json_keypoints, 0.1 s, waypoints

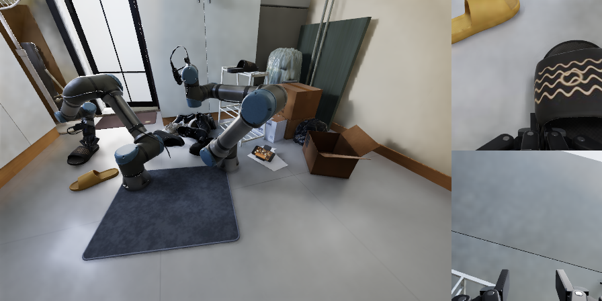R 296 -130 563, 99 -12 -4, 7 26 96, 52. L 413 633 50, -71 -1 -70, 14 98 -15, 7. Camera -847 3 700, 80 -25 -54, -30 -95 0
{"right": {"points": [177.1, -116.3, 567.9, 293.7, -139.7, 528.5, 298.6, -121.0, 598.3]}, "left": {"points": [498.1, 633.5, 134.6, 414.5, 645.8, 48.4, 410.8, 619.8, 52.4]}}

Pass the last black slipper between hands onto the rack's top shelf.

{"right": {"points": [176.9, -117.0, 567.6, 293.8, -139.8, 528.7, 298.4, -121.0, 598.0]}, "left": {"points": [498.9, 632.2, 177.5, 414.7, 642.1, 92.0, 411.7, 622.3, 95.1]}}
